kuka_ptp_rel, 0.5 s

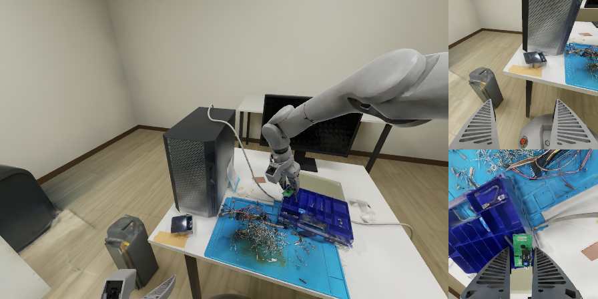R joints 35 -12 -149 -63 20 2 59, 491 -265 92, 13 -35 -93, 73 66 -15, 46. L joints 143 0 1 -158 1 35 1, 147 233 67, 76 2 -65, 2 -100 -1, 119. Base. Camera -115 24 641, 87 0 -50, 0 -100 0

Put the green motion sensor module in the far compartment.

R: PTP_REL {A1 2.16, A2 -0.38, A3 -0.01, A4 -1.34, A5 0.55, A6 0.27, A7 0.77}
R: GRIP(45.8)
